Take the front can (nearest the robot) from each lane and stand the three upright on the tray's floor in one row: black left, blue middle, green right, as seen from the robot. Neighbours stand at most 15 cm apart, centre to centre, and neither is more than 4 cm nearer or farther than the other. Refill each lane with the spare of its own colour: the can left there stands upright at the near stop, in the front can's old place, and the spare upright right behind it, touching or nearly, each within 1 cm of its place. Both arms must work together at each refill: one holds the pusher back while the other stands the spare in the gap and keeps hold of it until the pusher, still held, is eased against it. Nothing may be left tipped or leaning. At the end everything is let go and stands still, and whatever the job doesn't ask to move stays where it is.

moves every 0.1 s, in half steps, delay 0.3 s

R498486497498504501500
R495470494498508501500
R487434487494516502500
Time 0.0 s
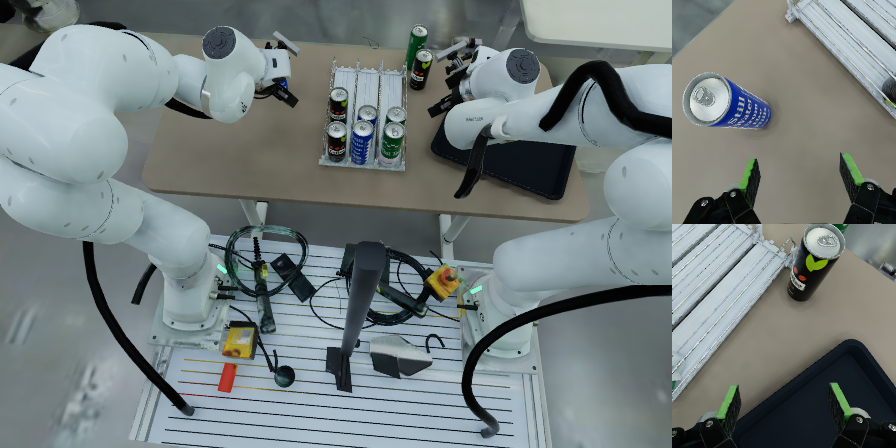C564 R576700440485585550585486550084e611591313 L461700448520586546578514439083e406590328

R482412481491522502500
R479410476491522502500
R479424476491522502500
R475456471491520502478
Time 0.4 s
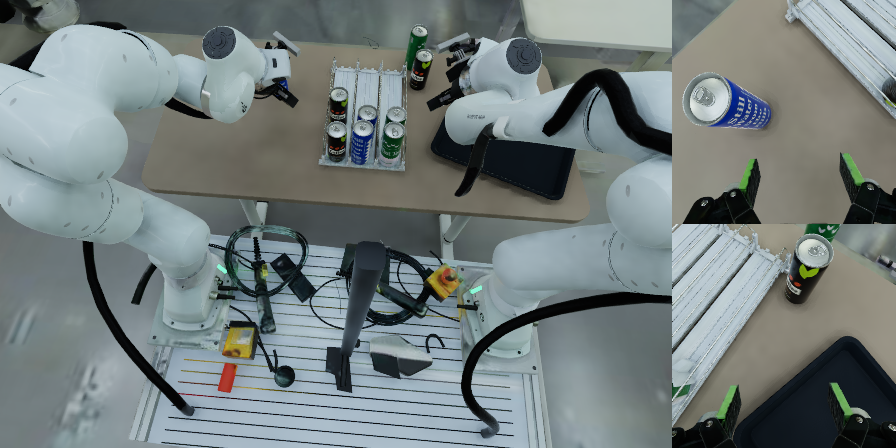C564 R574691439487586549590489543084e611592306 L461700448520586546578514439083e406590328

R467468468493518501478
R458488457494518502480
R454498452494518502489
R455502454494516502500
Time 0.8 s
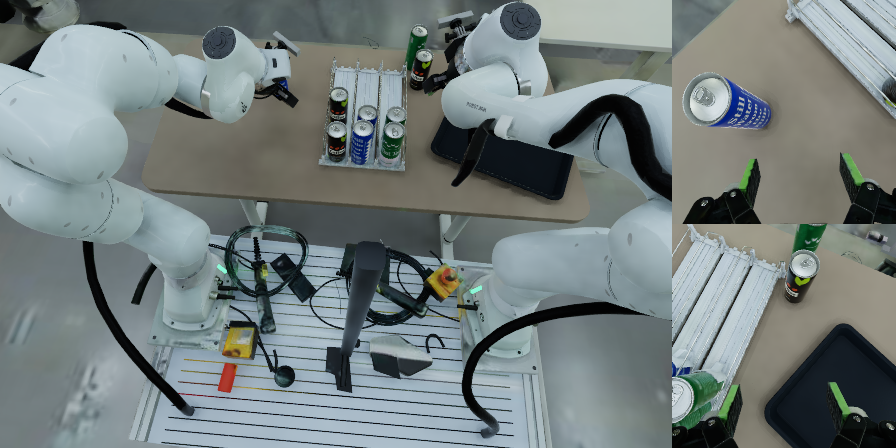C564 R568678433493589545595493530078e609594295 L461700448520586546578514439083e406590328

R454502455496516501500
R451502452494518502500
R451504452494516502500
R453504453494516502500
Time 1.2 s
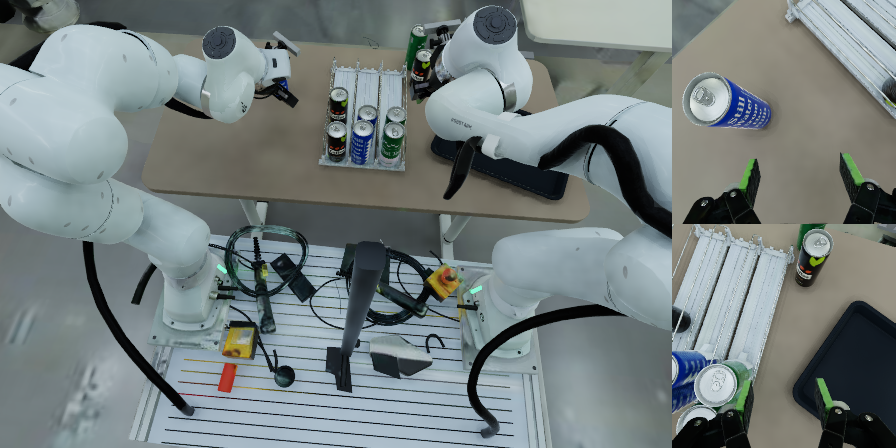C564 R560677425496590543598495520062e607595290 L461700448520586546578514439083e406590328

R454504455494518502500
R454504455496516501500
R473500473498508501500
R481502479498508501500
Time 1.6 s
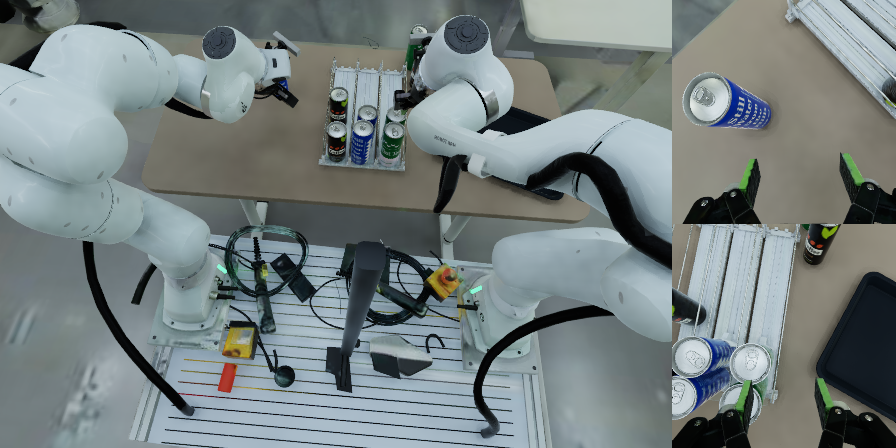C564 R549679414500592539600498506062e605597286 L461700448520586546578514439083e406590328

R481502479497508502500
R474502477496508501500
R481500482498506501500
R487502487498506501500
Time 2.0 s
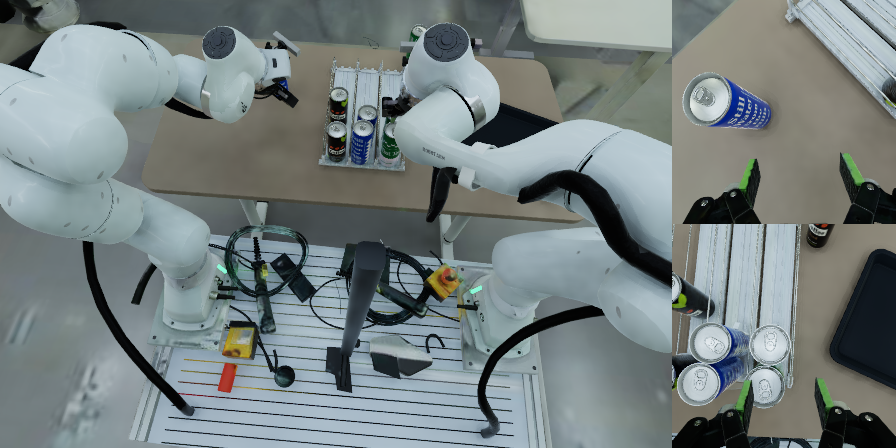C564 R543679408501593537600499499062e604598285 L461700448520586546578514439083e406590328

R488502489
R492500493
R492500493497502500500
R491500492497504500500
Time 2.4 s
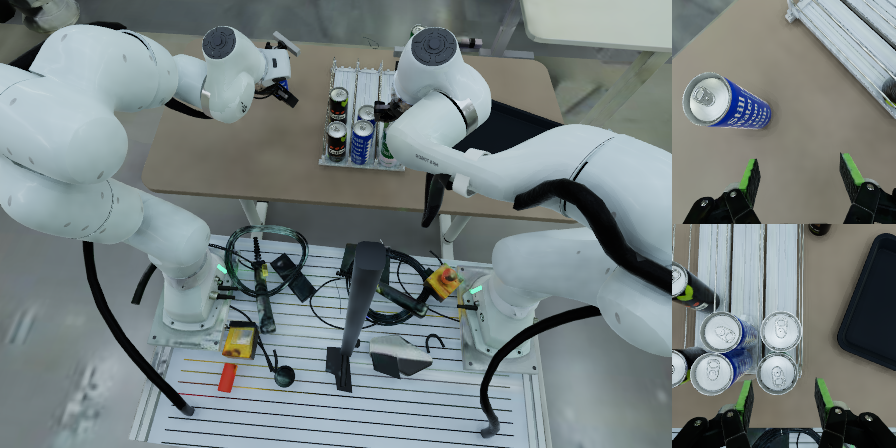C564 R539680405502594535600500495062e603598284 L461700448520586546578514439083e406590328

R487500490
R489500493500504500500
R496502495
hold
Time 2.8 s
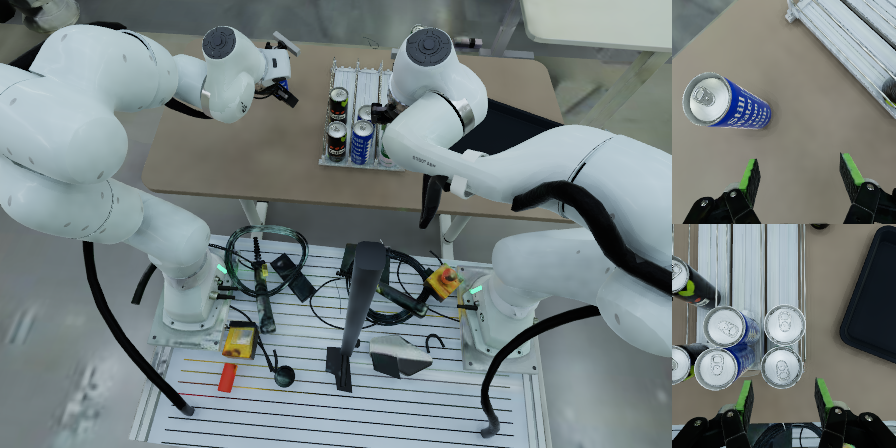C564 R537680403503594534600500493062e603598284 L461700448520586546578514439083e406590328

hold
hold
hold
R501508507
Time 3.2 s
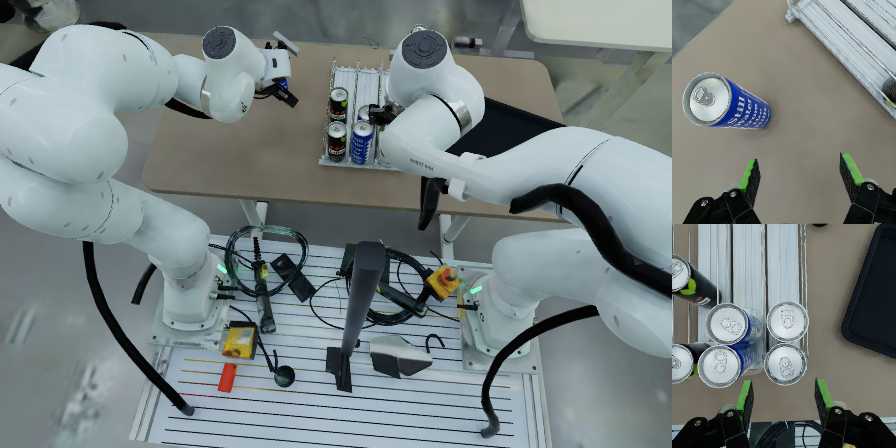C564 R537680402503594534600500491062e603598284 L461700448520586546578514439083e406590328

R503516513
R503534523
R504546528
R502548522
R501544514
R499530506
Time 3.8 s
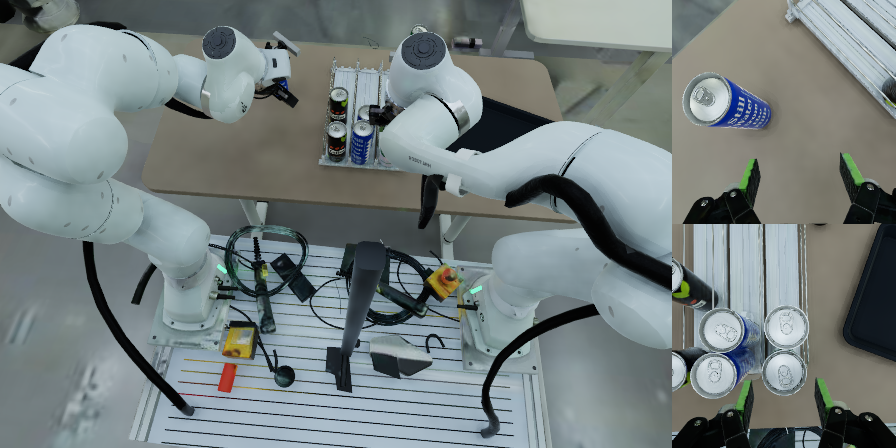C564 R537684405503594534600500491062e601597287 L461700448520586546578514439083e406590328

R500522503
R500508503
R500504503
R500502503501500502460
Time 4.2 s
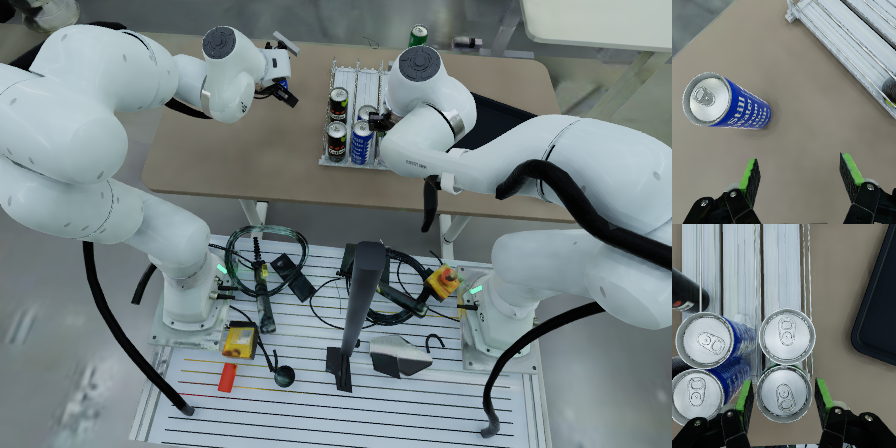C564 R538692407503594534600500491062e600596292 L461700448520586546578514439083e406590328

R498502501501500502460
R500502500500500500460
R500502500500500500460
R500502500500500500460
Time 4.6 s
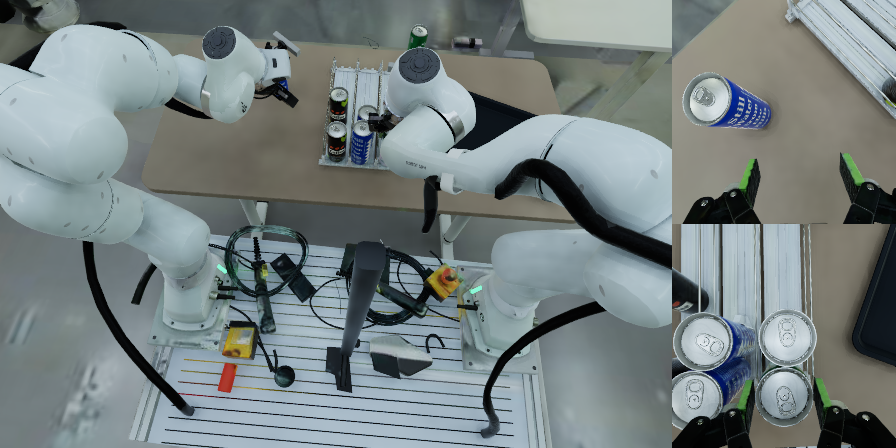C564 R538693407503594534600500491057e599596292 L461700448520586546578514439083e406590328

R500504500500500500460
R500486500
R500470500
R500438500
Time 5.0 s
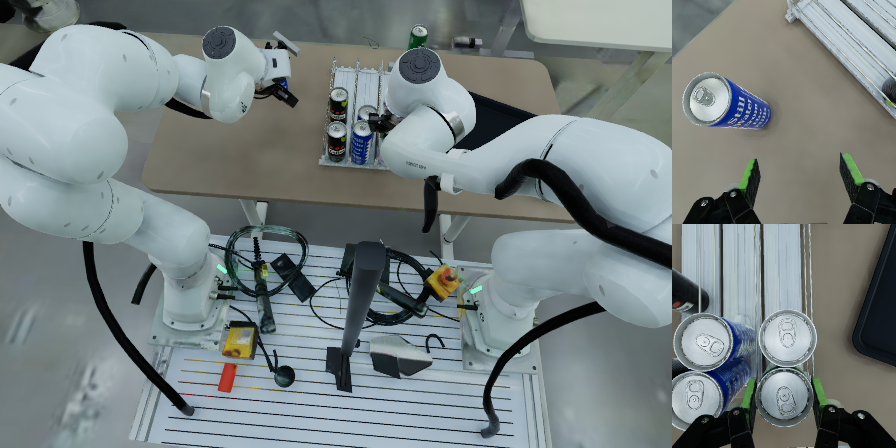C564 R538693407503594534600500491054e599596292 L461700448520586546578514439083e406590328

R500416500
R501432492
R499458483
R497480461
R497482448
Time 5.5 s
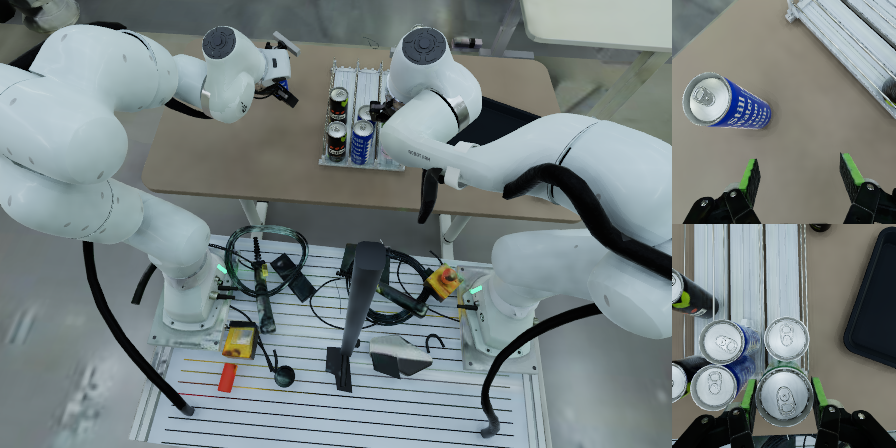C564 R537683407503594534600500491054e601596289 L461700448520586546578514439083e406590328

R499486450
R499490460
R500490474
R500488474
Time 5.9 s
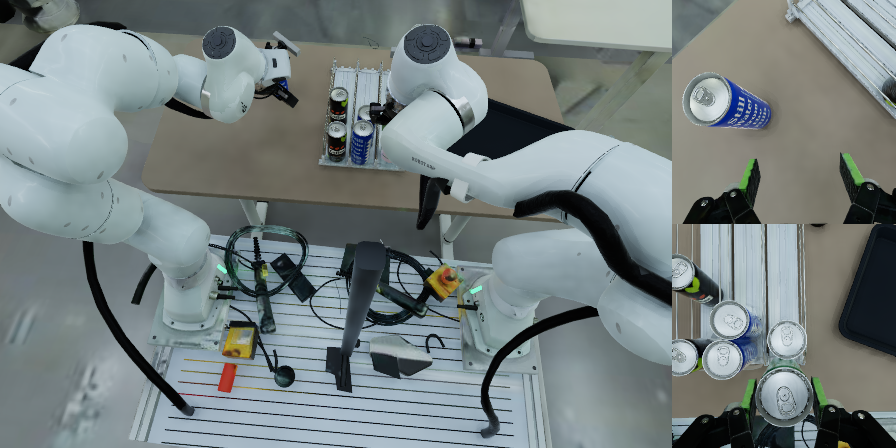C564 R537677400503594534600500491054e603599282 L461700448520586546578514439083e406590328

R500490477
R499494480
R500496487
R499488486
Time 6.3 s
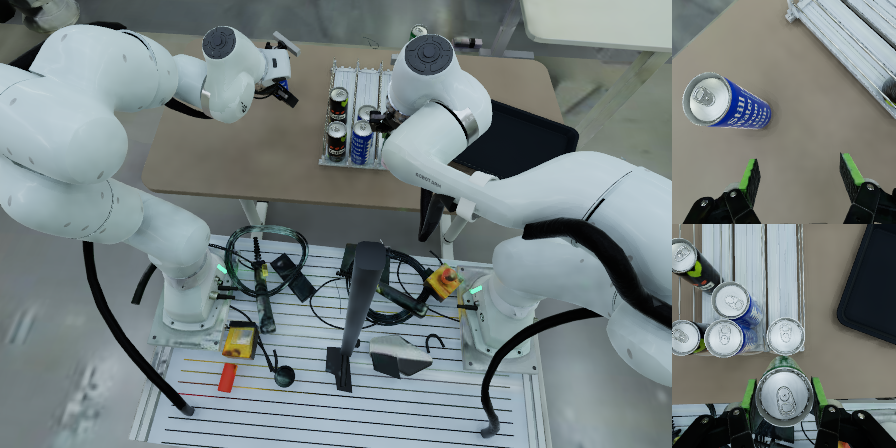C564 R536675393503594534600500491054e606602276 L461700448520586546578514439083e406590328

R499482483
R500484487
R501492494
hold
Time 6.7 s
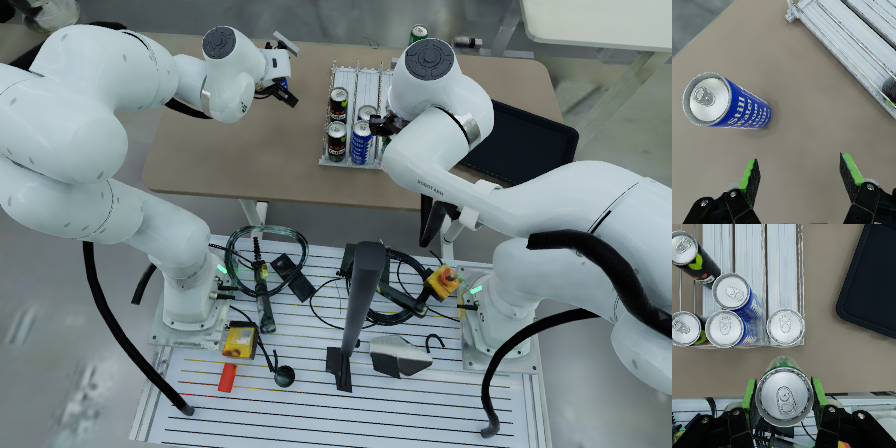C564 R536674390503594534600500491054e608603274 L461700448520586546578514439083e406590328

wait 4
R516498500
R532498502
R560500501
R572500501
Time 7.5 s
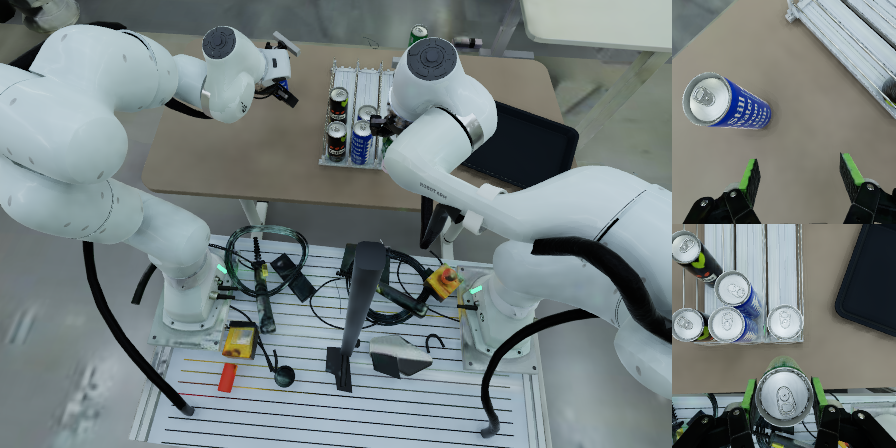C564 R536673388503594534600500491054e609604272 L461700448520586546578514439083e406590328

R570500501
R568502505
R569504509
R573504511
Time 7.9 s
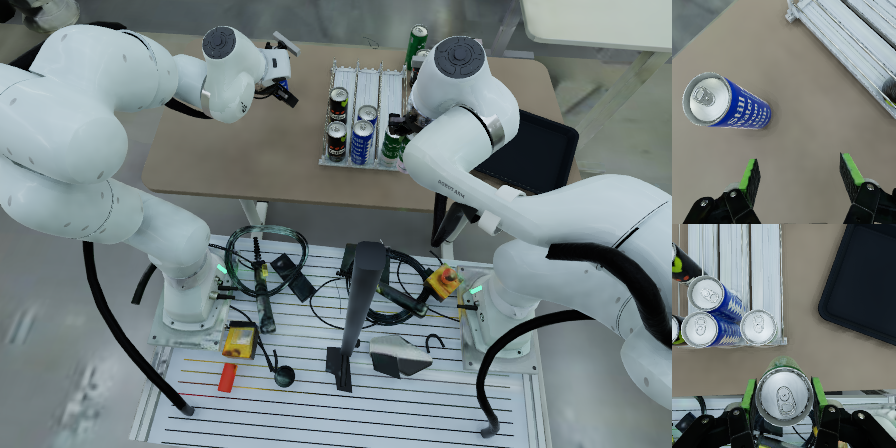C564 R547673389503594534600500491054e613607268 L461700448520586546578514439083e406590328

R571504515
R571506518
R570508521
R567508521
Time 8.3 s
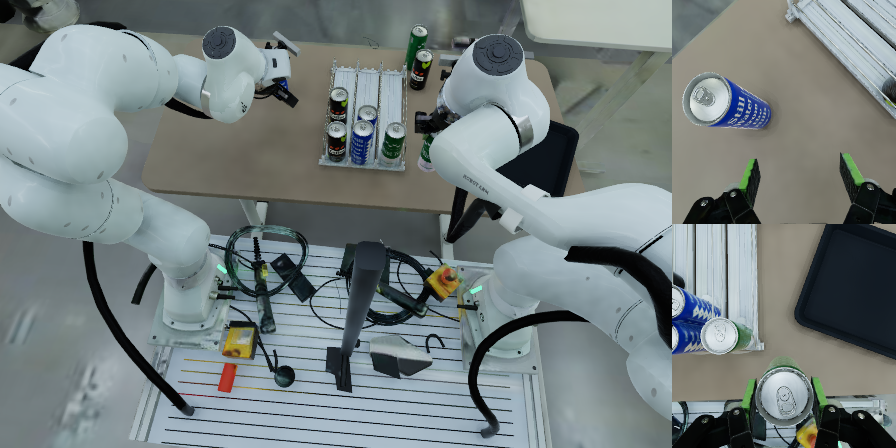C564 R561673391503594534600500491054e616610264 L461700448520586546578514439083e406590328

R569508522
R567508523
R568508525
R567506523
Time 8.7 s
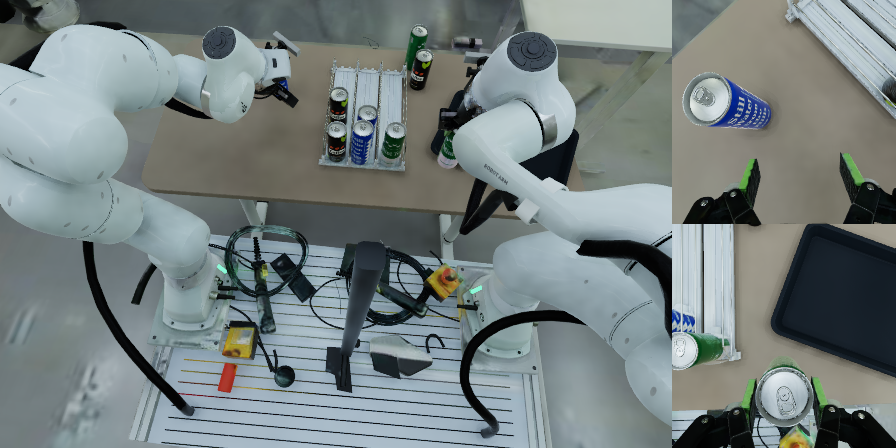C564 R575675395503594534600500491054e617612262 L461700448520586546578514439083e406590328

R569508522
R567508523
R567508523
R566508525
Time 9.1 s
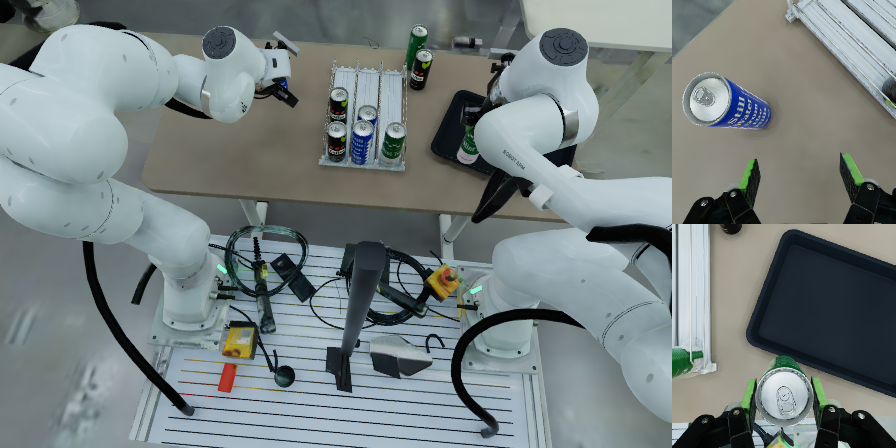C564 R589677400503594534600500491054e616612262 L461700448520586546578514439083e406590328

R566508525
R566510525
R567510523
R568508525
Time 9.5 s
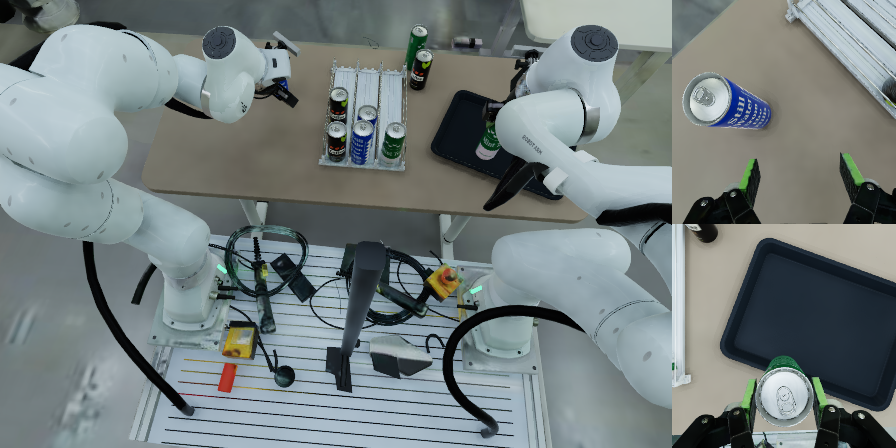C564 R601678404503594534600500491054e614611263 L461700448520586546578514439083e406590328

R567506526
R567506526
R566508525
R566508525
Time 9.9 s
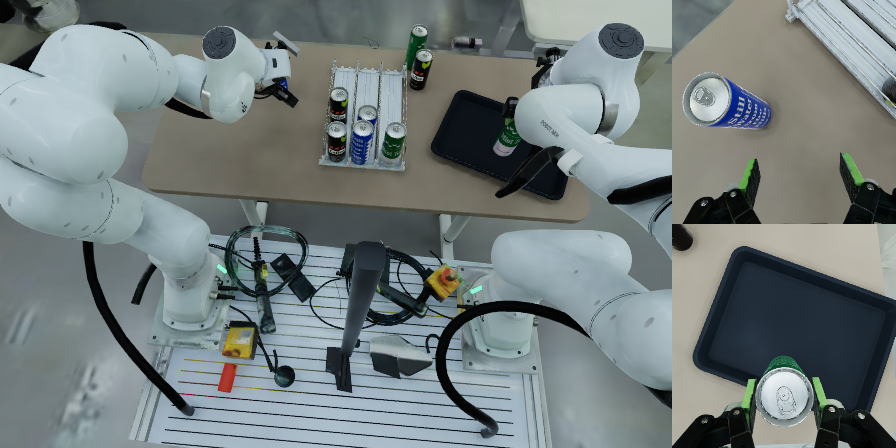C564 R616681409503594534600500491054e613607268 L461700448520586546578514439083e406590328

R561508523
R552520520
R541528516
R533530512
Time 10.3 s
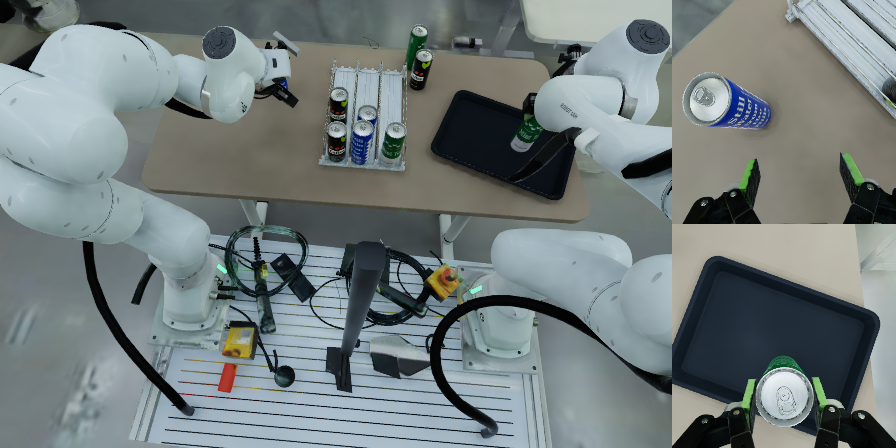C564 R629682414503594534600500491054e613602275 L461700448520586546578514439083e406590328

R519526508
R510524503
R504522502
R507518502
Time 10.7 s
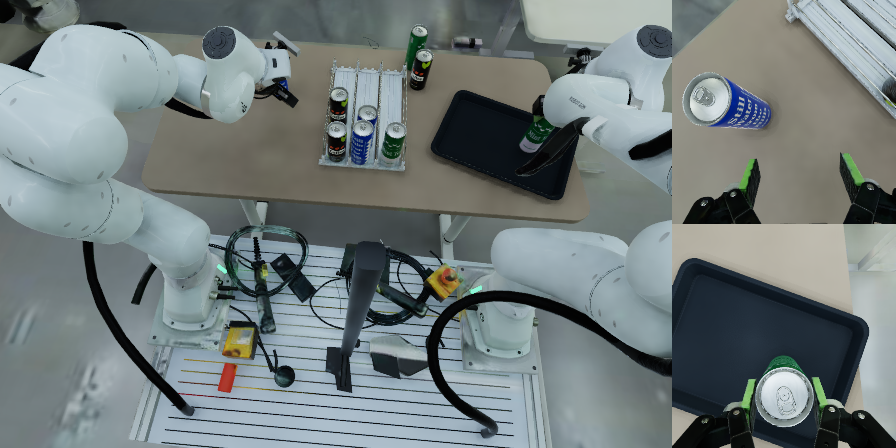C564 R637687417503594534600500491054e614599281 L461700448520586546578514439083e406590328

R505514503
R504514502
R503514500
R503514500
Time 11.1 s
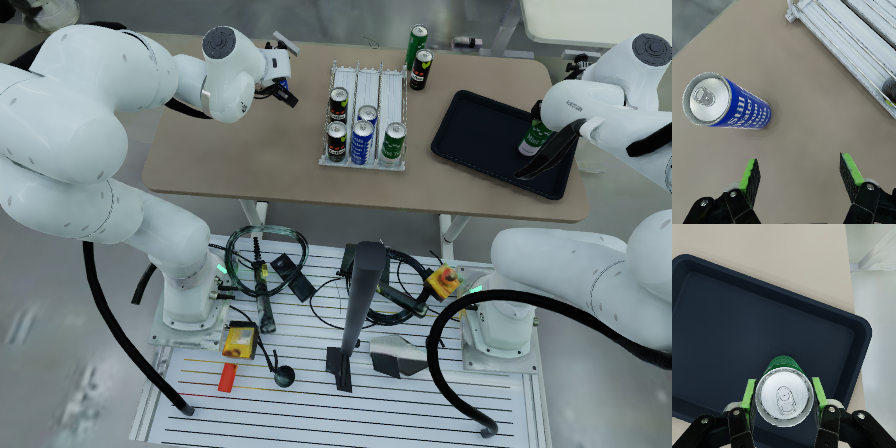C564 R638692417503594534600500491054e614598284 L461700448520586546578514439083e406590328

R502510499
R501504502
hold
hold
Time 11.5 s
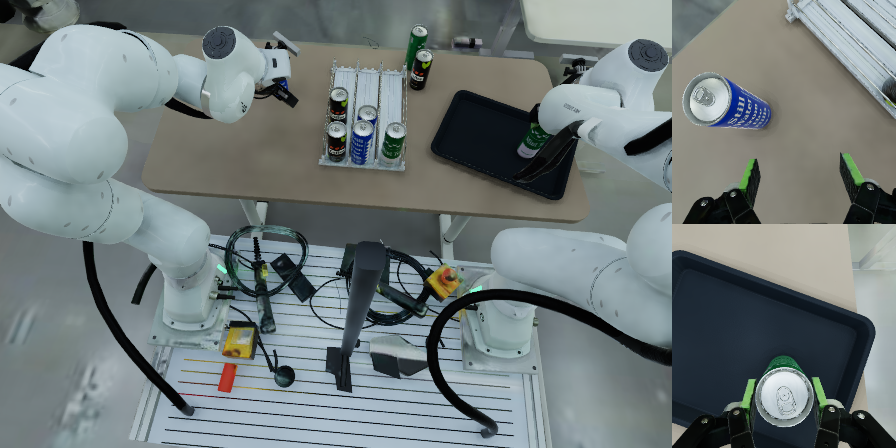C564 R638695417503594534600500491054e615597285 L461700448520586546578514439083e406590328

hold
R500500500500498500514
R500500500500498500508
R500500500500500500508
hold
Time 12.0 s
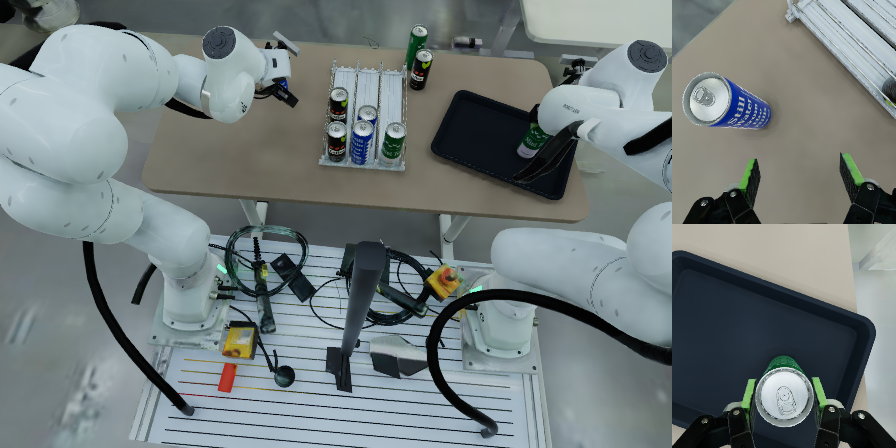C564 R638695417503594534600500491054e615597286 L461700448520586546578514439083e406590328

R499486496
R498472491
R496452482
R495442478
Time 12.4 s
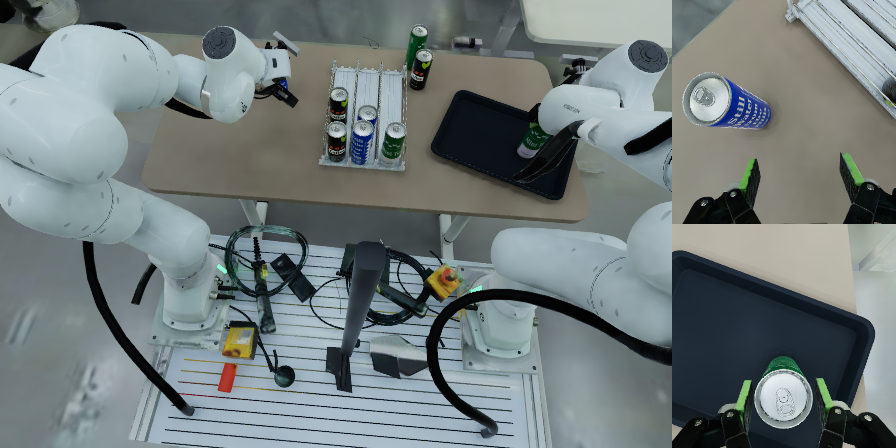C564 R639695418503594534600500492062e615597285 L461700448520586546578514439083e406590328

R488448484
R477458490
R455464492
R440460492
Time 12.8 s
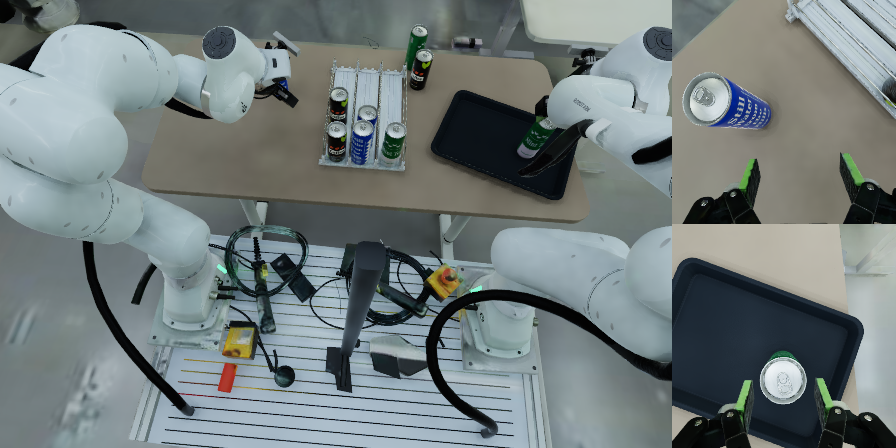C564 R638685415503594535600500492062e614600279 L461700448520586546578514439083e406590328

R429472488
R427490489
R440502492
R437500491
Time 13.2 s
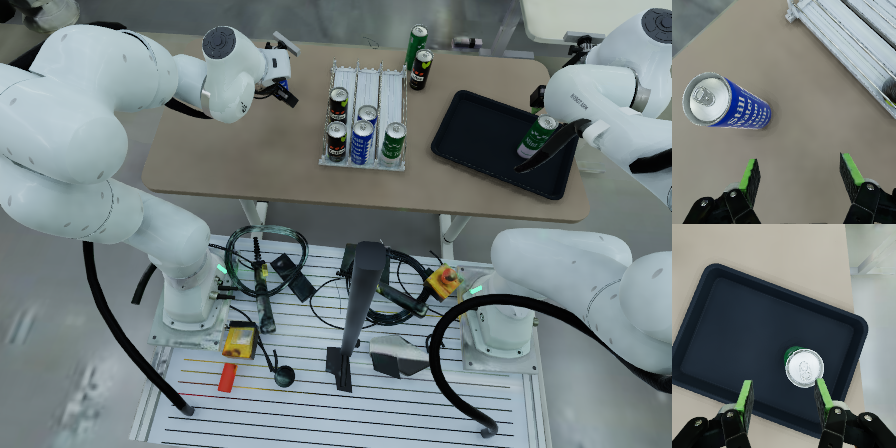C564 R629677414503594535600500492062e613603274 L461700448520586546578514439083e406590328

R433500489
R430502489
R433504489
R433504489
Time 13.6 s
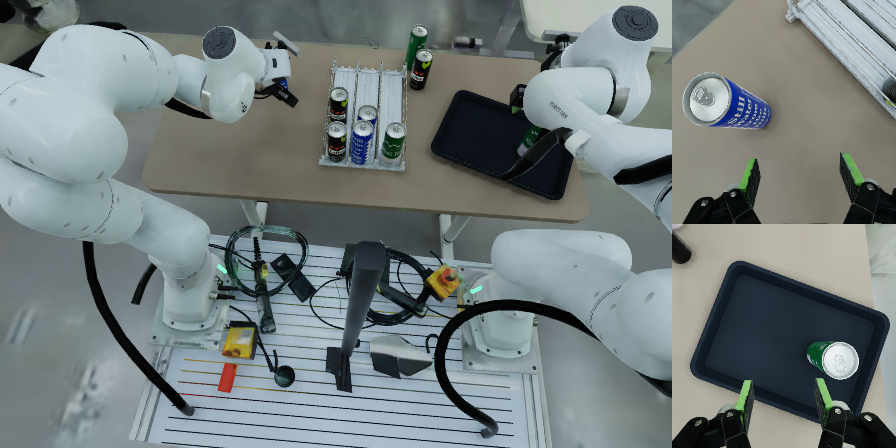C564 R616676413503594534600500492062e612604272 L461700448520586546578514439083e406590328

R430504489
R433502489
R433502489
R434502491
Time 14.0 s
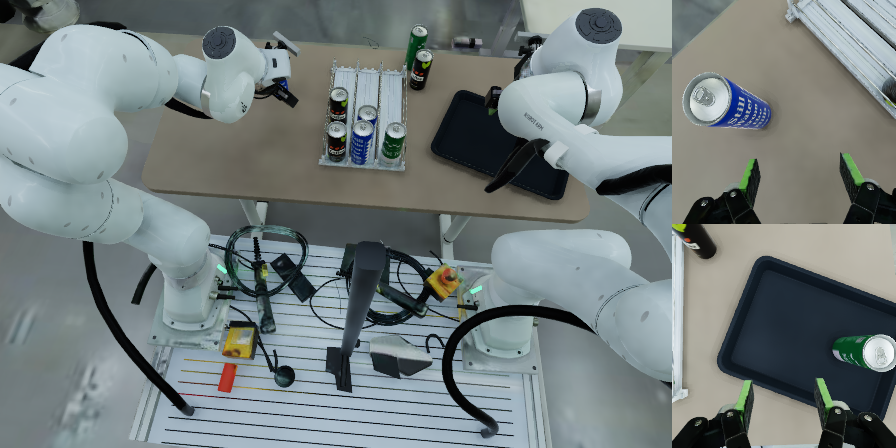C564 R602676412503594534600500492062e612605271 L461700448520586546578514439083e406590328

R433504492
R431504494
R433502492
R433502492
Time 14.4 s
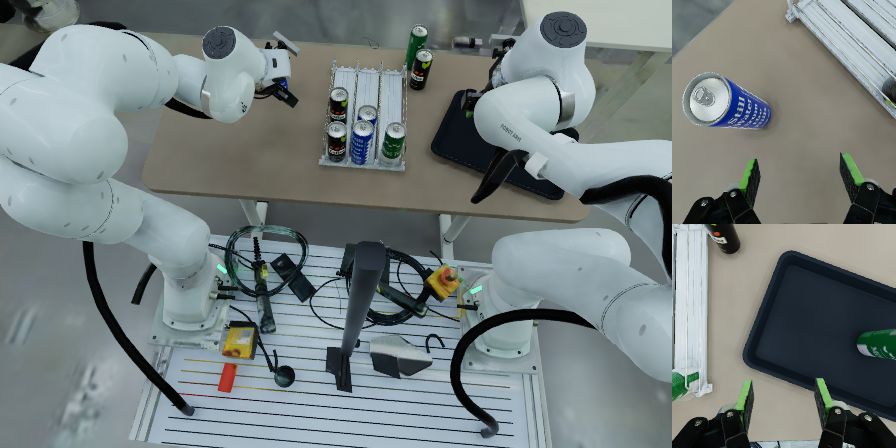C564 R588677410503594535600500492062e612604272 L461700448520586546578514439083e406590328

R433502492
R433504492
R434504491
R433504492
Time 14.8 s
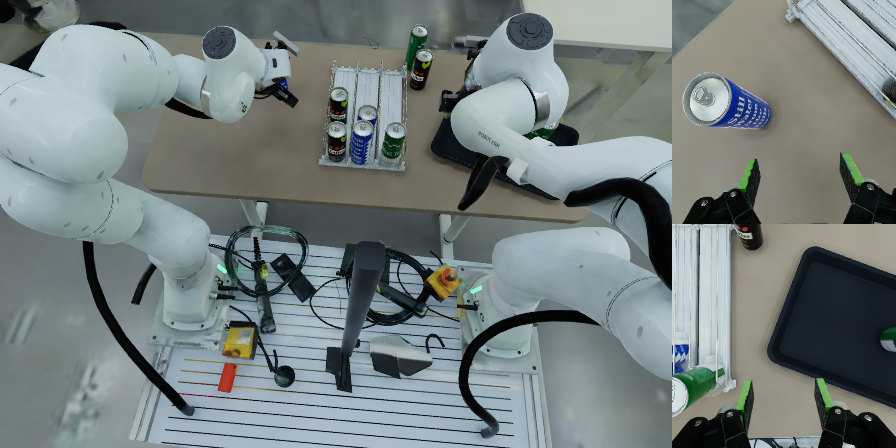C564 R574677409503594535600500492062e611603274 L461700448520586546578514439083e406590328

R433502492
R434502494
R433502492
R433504492
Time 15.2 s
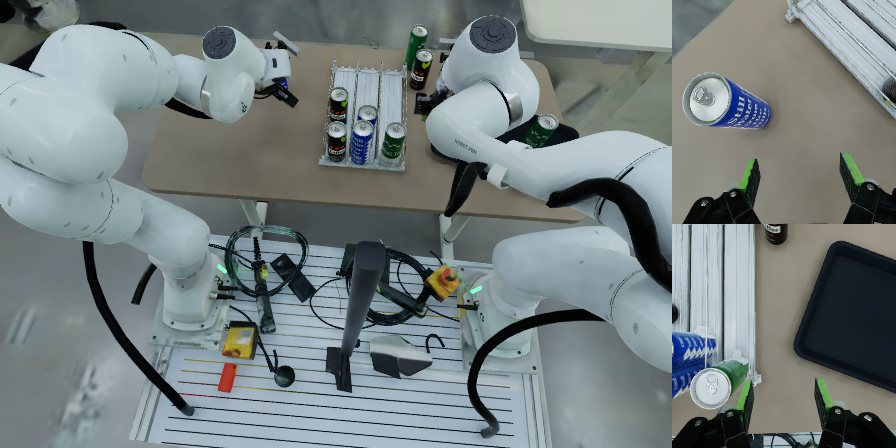C564 R560677408503594535600500492062e609600278 L461700448520586546578514439083e406590328

R435504493
R435504495
R435502493
R435504493
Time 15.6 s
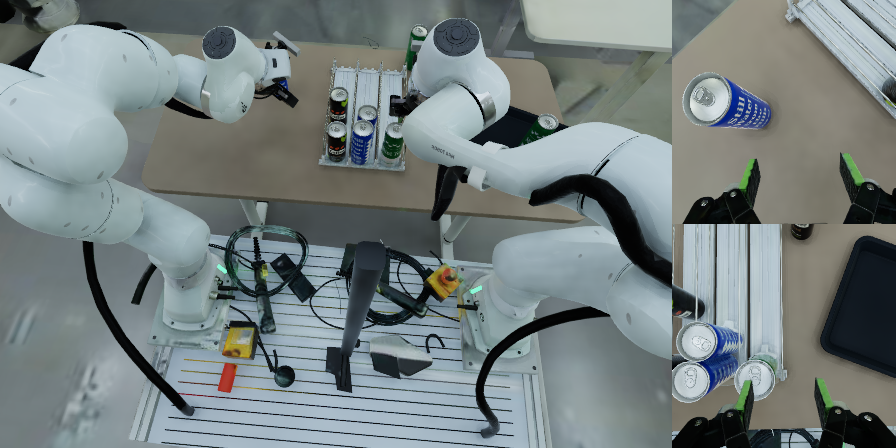C564 R546678406502594535600501492062e606598283 L461700448520586546578514439083e406590328

R439504494
R441506496
R466502499
R475502497
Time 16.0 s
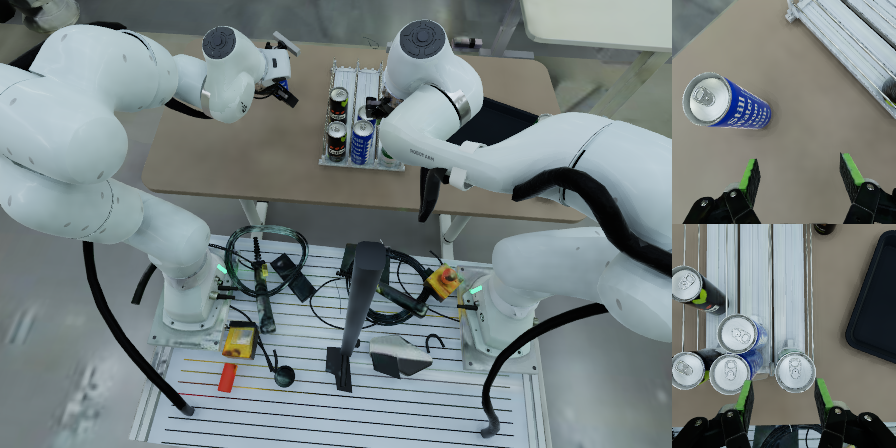C564 R533678405502594534600501492062e603596289 L461700448520586546578514439083e406590328

R473504496
R468506495
R479504499
R486502498
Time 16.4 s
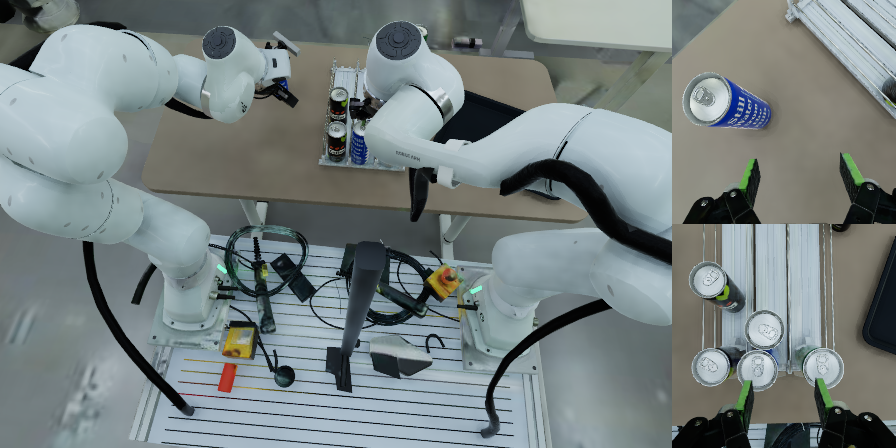C564 R526678405502594534600501492062e600595293 L461700448520586546578514439083e406590328

R488502497
R492502499
R493502501
R490502497
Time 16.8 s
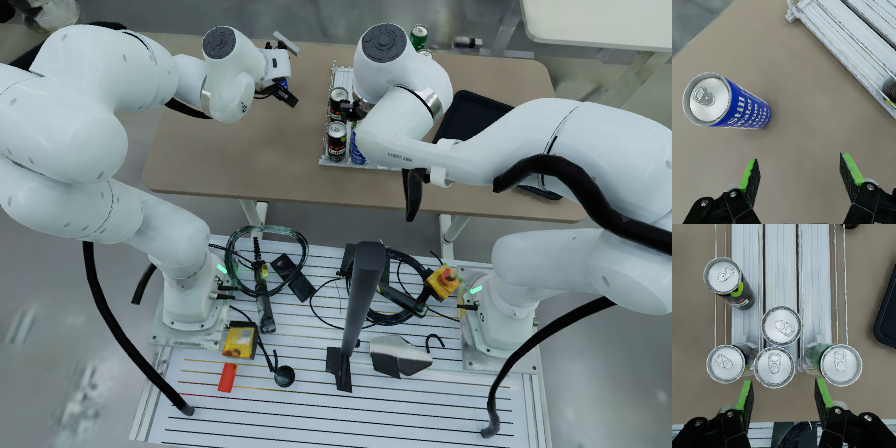C564 R520679404502594534600501492062e599594297 L461700448520586546578514439083e406590328

R486504496
R490504497
hold
hold
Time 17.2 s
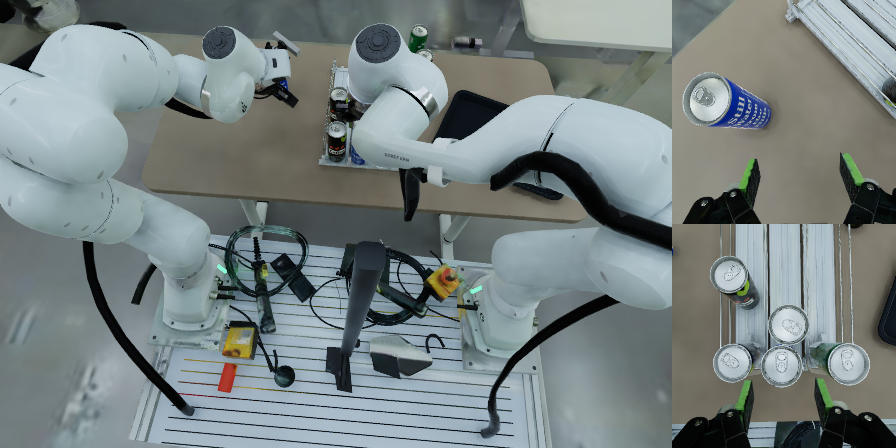C564 R517679404502594534600501492062e598594298 L461700448520586546578514439083e406590328

hold
hold
hold
hold
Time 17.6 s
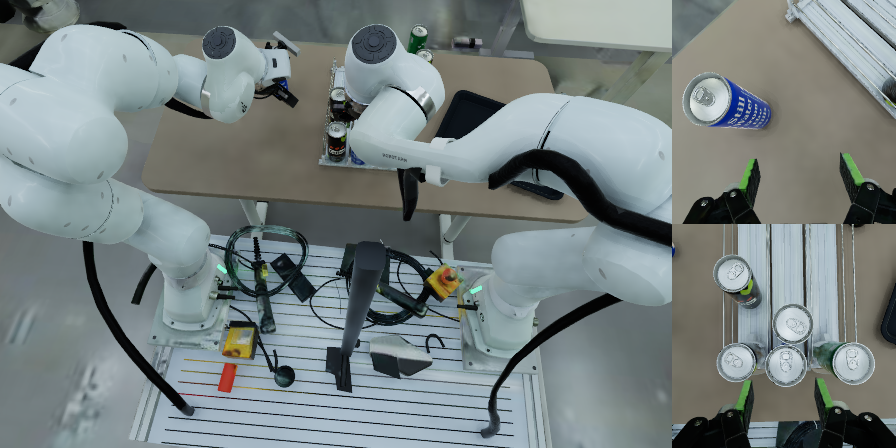C564 R517680404502594534600500492062e598594299 L461700448520586546578514439083e406590328

hold
R502508506
R503518510
R505536519
R504546525
R503548520
R500544513
R498532504
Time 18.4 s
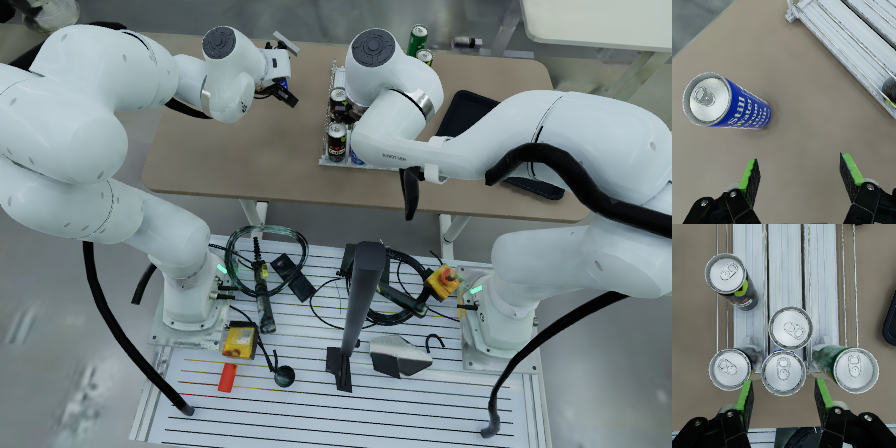C564 R518684406503594534600500492062e597594302 L461700448520586546578514439083e406590328

R498522501
R498510501
R500504500
R500502500500500500460
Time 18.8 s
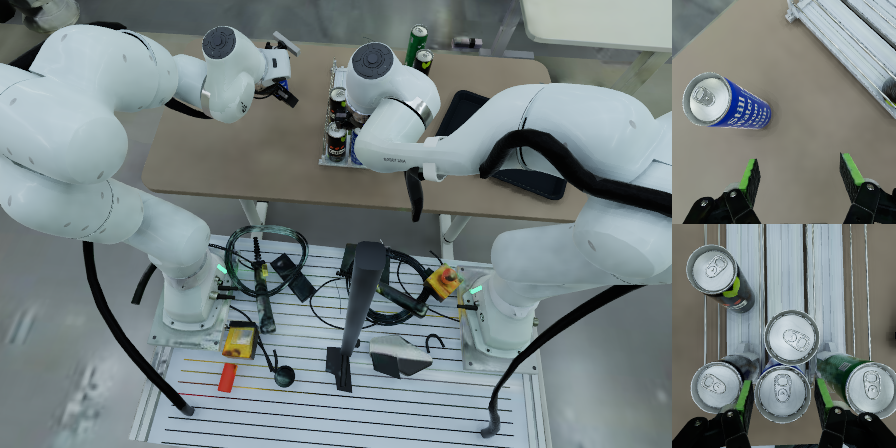C564 R518692408503594534600500492062e596593307 L461700448520586546578514439083e406590328

R501502502500500500460
R500502500500500500460
R501504502500500500460
R501504502500500500460
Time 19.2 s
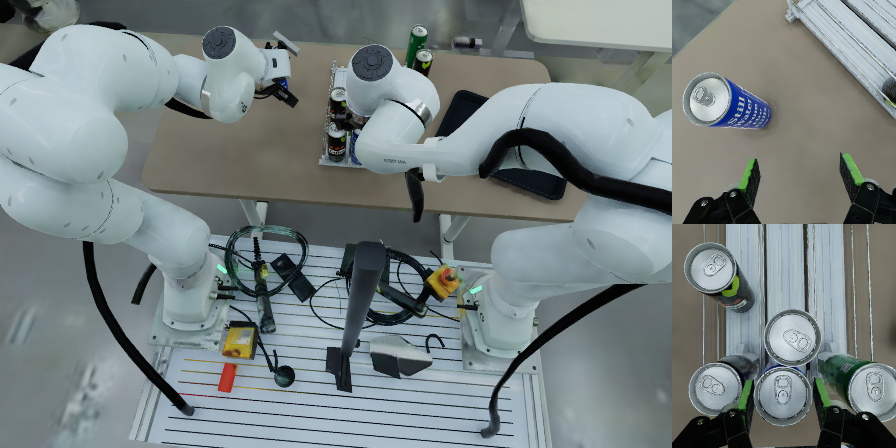C564 R518693408503594534600500492056e596593307 L461700448520586546578514439083e406590328

R501504502500500500460
R501486502
R501470502
R500438500
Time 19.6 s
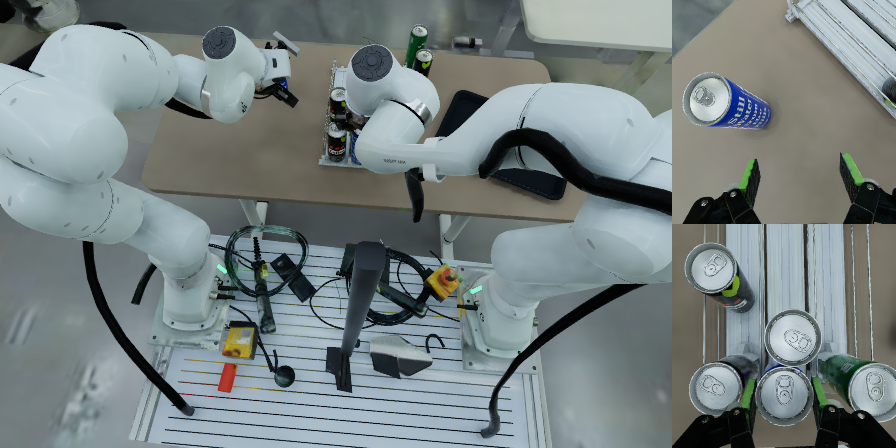C564 R518693408503594534600500492054e596593307 L461700448520586546578514439084e406590328

R500416500
R500430490
R499456483
R498478458
R498480446
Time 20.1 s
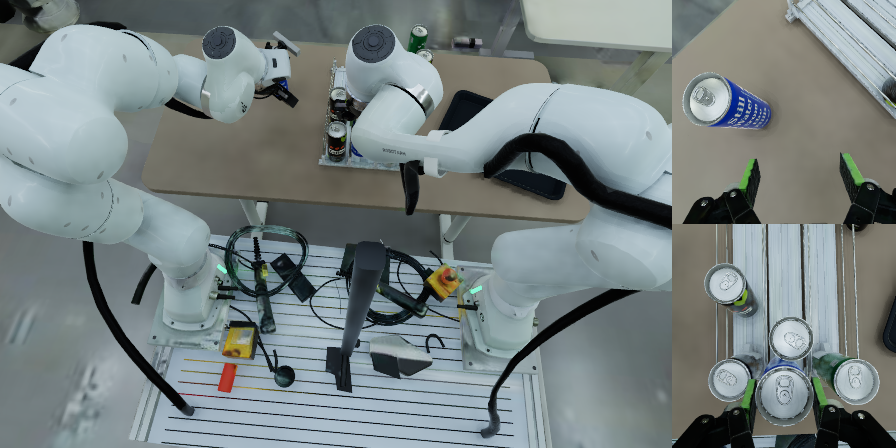C564 R518681408503594534600500491054e597593303 L461700448520586546578514439084e406590328

R499484447
R499488460
R499490473
R499488473
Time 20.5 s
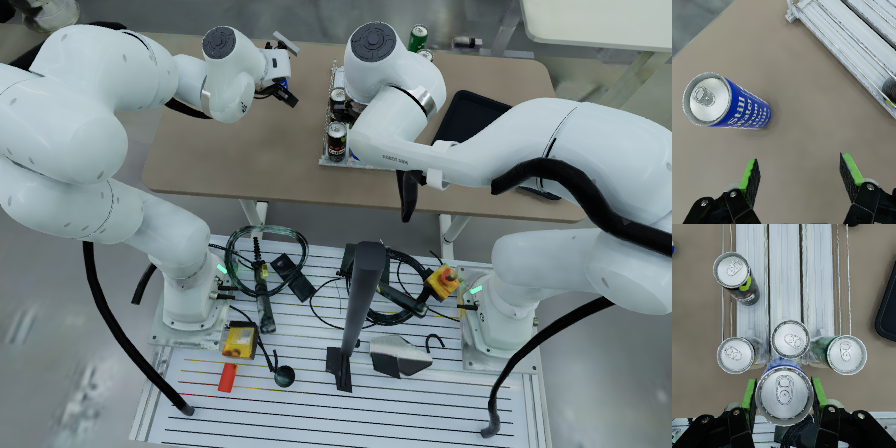C564 R517677400503594534600499492054e598595296 L461700448520586546578514439084e406590328

R500488474
R499492480
R499494486
R499488483
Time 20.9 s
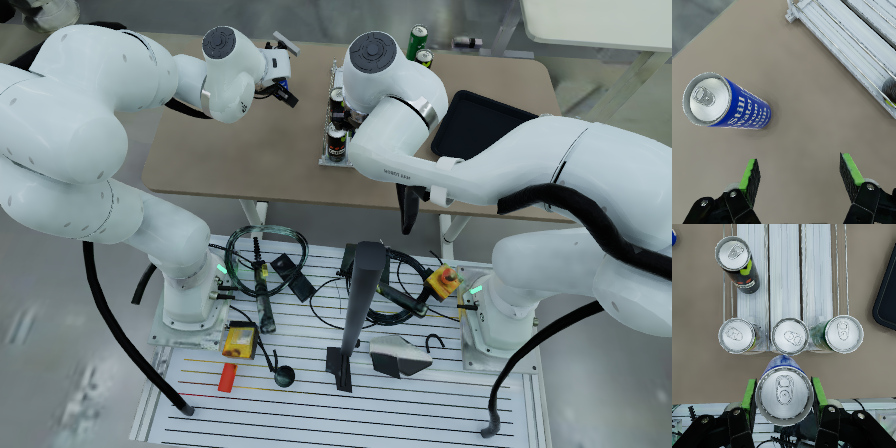C564 R516676394503594534600499492054e600596291 L461700448520586546578514439084e406590328

R499480480
R500482484
R499490493
hold
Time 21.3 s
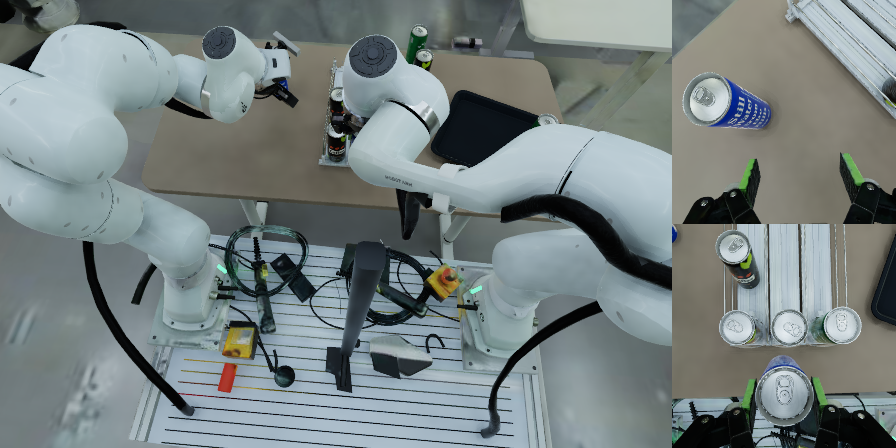C564 R516674391503594534600499491054e601597288 L461700448520586546578514439084e406590328

hold
hold
hold
hold
hold
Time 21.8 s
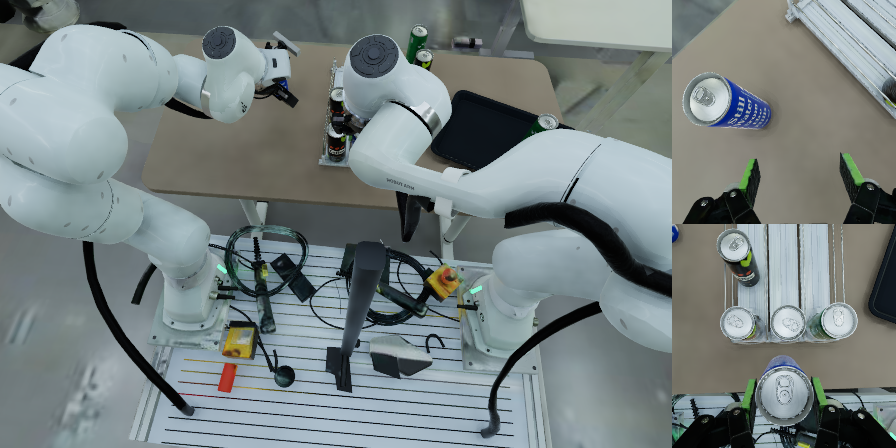C564 R516673390503594534600500491054e602597287 L461700448520586546578514439084e406590328

hold
R517500499
R533498499
R557500498
R567500495
R570500495
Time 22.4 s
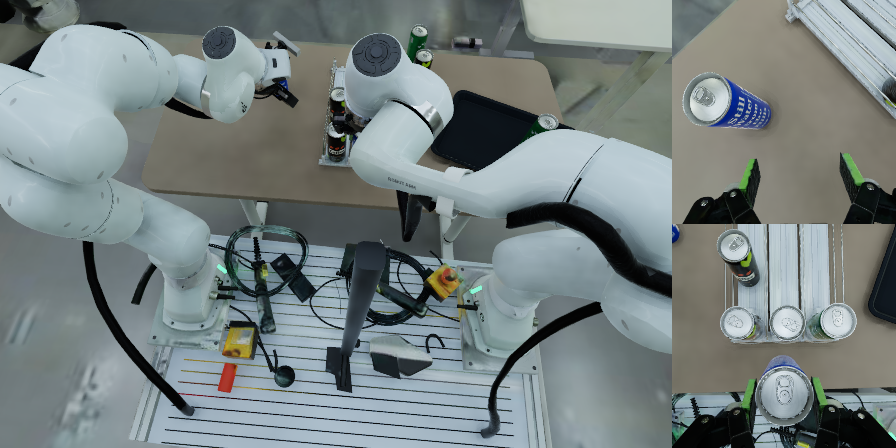C564 R518673390503594534600500492054e603598286 L461700448520586546578514439084e406590328

R567498495
R569500496
R572500497
R571502500
